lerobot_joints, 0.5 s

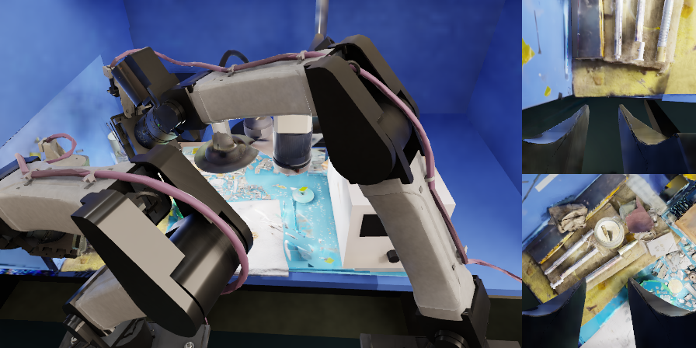R joints 61 122 102 -19 5 12, 284 276 141, 45 64 -62, 76 -64 -11, 40. L joints 68 44 27 -44 36 60, 137 365 82, 70 13 -71, 3 -99 -16, 28. Camera -246 -7 557, 77 9 -63, 8 -100 -4
{"right_j1.pos": 61.3, "right_j2.pos": 121.9, "right_j3.pos": 102.4, "right_j4.pos": -19.0, "right_j5.pos": 5.1, "right_j6.pos": 12.1, "right_grip.pos": 46, "left_j1.pos": 67.9, "left_j2.pos": 44.3, "left_j3.pos": 27.1, "left_j4.pos": -44.1, "left_j5.pos": 36.4, "left_j6.pos": 60.1, "left_grip.pos": 32}

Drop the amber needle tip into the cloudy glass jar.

{"right_j1.pos": 61.3, "right_j2.pos": 121.9, "right_j3.pos": 102.2, "right_j4.pos": -19.0, "right_j5.pos": 5.3, "right_j6.pos": 12.2, "right_grip.pos": 46, "left_j1.pos": 67.9, "left_j2.pos": 44.3, "left_j3.pos": 27.1, "left_j4.pos": -44.1, "left_j5.pos": 36.4, "left_j6.pos": 60.1, "left_grip.pos": 32}
